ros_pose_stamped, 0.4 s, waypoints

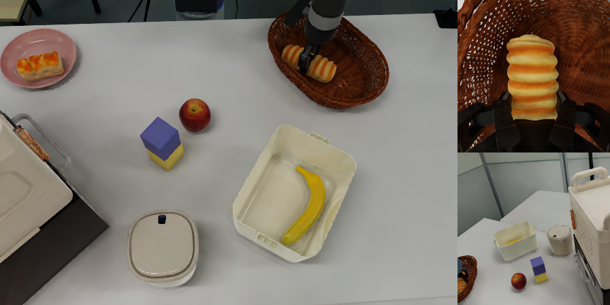R 391 333 35, 0 0 -100, -84 54 0, 51. Camera 1063 111 862, -43 1 -90, -2 100 2
pose: {position: {x: 0.3914, y: 0.3331, z: 0.0350}, orientation: {x: 0.482, y: -0.876, z: 0.000, w: 0.001}}
gripper: {position: 0.0509}

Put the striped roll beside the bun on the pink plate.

pose: {position: {x: 0.3722, y: 0.3175, z: 0.1316}, orientation: {x: 0.482, y: -0.876, z: 0.000, w: 0.000}}
gripper: {position: 0.0113}
